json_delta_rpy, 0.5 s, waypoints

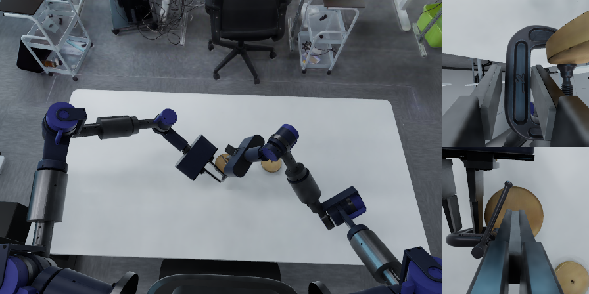R 478 -9 194, 31 36 -88, 86 -51 9, 0. L 430 23 113, -43 -76 -49, 83 -54 11, 23. Camera 17 15 1236, 44 1 -90, 5 -100 1

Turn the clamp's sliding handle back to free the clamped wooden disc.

{"right": {"position": {"x": -5.2, "y": 19.0, "z": 1.0}, "rotation": {"roll": -0.1, "pitch": -0.2, "yaw": 0.5}}, "left": {"position": {"x": -3.4, "y": -0.4, "z": -0.2}, "rotation": {"roll": -0.2, "pitch": 0.3, "yaw": -0.3}, "grip": 0.00}}
